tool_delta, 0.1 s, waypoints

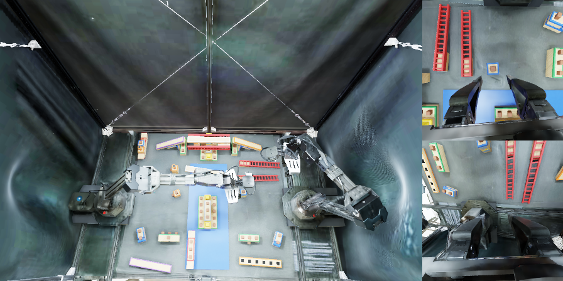R 342 1030 368, -8 97 -22, 4 23 97, 46. L 141 1139 305, 50 87 3, 6 0 -100, 53. Camera 1233, 1 89 45, 100 -1 0

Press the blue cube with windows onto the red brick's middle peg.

R500500500500500499499 L501500514500500500501
